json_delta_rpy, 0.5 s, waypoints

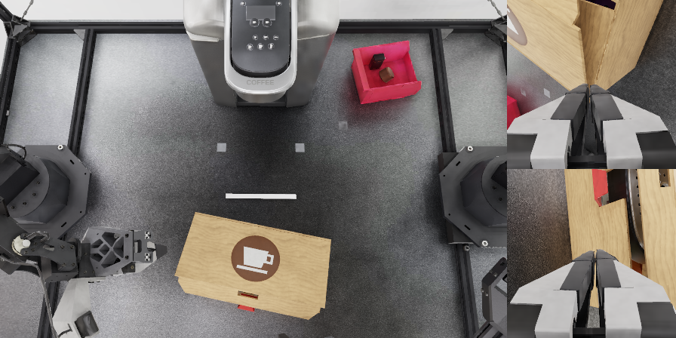R -263 -33 125, 62 44 -65, 78 -23 58, 0. L -123 170 163, 6 -64 -77, -7 76 -64, 0. Camera -165 1 815, 27 2 -96, 1 -100 -2

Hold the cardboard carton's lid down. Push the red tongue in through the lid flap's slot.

{"right": {"position": {"x": 7.9, "y": 15.8, "z": 3.6}, "rotation": {"roll": 3.5, "pitch": 7.8, "yaw": -6.8}}, "left": {"position": {"x": 0.1, "y": 0.1, "z": -0.2}}}
